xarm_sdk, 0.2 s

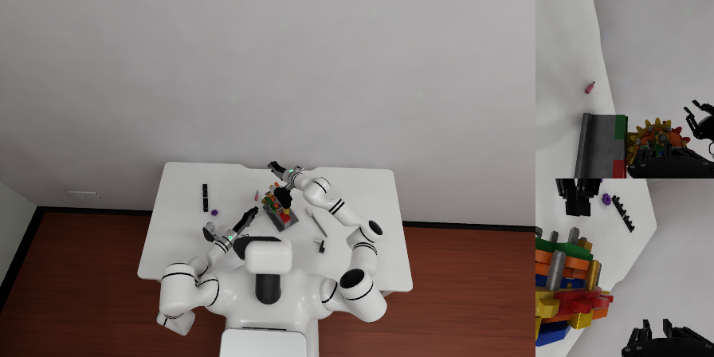R 537 8 261, 62 48 -61, 37 51 78, 23. L 388 73 159, 81 -57 -14, 12 -7 99, 19. Camera -157 -18 1373, 50 3 -87, 4 -100 -2
right.set_servo_cartesian([537.2, 7.8, 261.0, 128.3, 8.1, 134.1])
right.set_gripper_position(315)
left.set_servo_cartesian([387.9, 73.5, 158.9, 98.1, 0.6, 54.8])
left.set_gripper_position(265)

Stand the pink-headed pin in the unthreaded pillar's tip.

right.set_servo_cartesian([532.6, -6.7, 255.8, 122.2, 1.5, 136.1])
right.set_gripper_position(318)
left.set_servo_cartesian([394.2, 77.0, 146.7, 102.7, -8.3, 54.9])
left.set_gripper_position(249)
